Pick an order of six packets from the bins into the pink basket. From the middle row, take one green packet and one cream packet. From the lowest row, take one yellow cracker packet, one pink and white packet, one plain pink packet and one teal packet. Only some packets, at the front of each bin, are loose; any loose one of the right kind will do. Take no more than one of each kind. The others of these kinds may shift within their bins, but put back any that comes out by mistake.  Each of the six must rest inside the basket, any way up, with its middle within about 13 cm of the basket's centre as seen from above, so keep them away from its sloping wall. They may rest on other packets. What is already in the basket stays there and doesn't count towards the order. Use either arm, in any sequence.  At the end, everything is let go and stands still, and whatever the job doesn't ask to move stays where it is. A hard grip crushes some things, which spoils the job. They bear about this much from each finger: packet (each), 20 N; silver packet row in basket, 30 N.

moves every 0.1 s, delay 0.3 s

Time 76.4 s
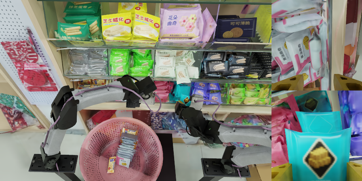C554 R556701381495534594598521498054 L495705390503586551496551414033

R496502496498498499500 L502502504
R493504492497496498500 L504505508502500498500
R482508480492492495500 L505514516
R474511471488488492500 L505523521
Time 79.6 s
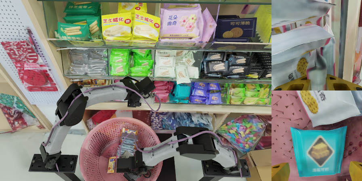C554 R496758313488599510563499577065 L496717398504586551496551414012

R510431502502501500500 L496474486
R510416507505503504500 L495464480
R519417521512507507500 L495456475
R529426534518511508500 L495447471
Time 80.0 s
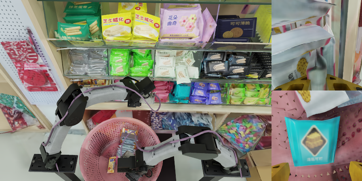C554 R500754313492599510563497578065 L496717398504586551496551414012

R540438545524514507500 L496446470
R546446551527516507500 L500447470501503498500
R544446555529517508505 L503453474502504497500
R542444556530518510505 L506461477502504497500
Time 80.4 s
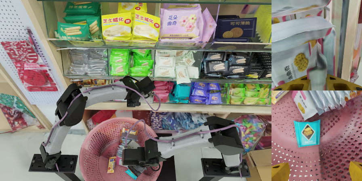C554 R503728318482596521567497574065 L494715397500586551498551414012

R540441558530518512505 L508468479502504497500
R542441560531519512500 L509471480502504497500
R543440559531519511508 L510471481502504496500
R542439558531519511508 L511470481502504496500
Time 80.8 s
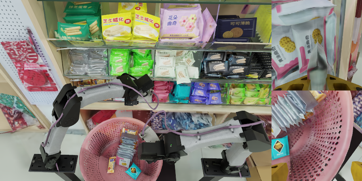C554 R516712331479586547578485561069 L492710395499587550498550413012

R543439557531518511505 L510472483502503496500
R544439556532518511500 L507480488501502497500
R543438554532517511500 L501493496
R540436552532517511500 L497503501
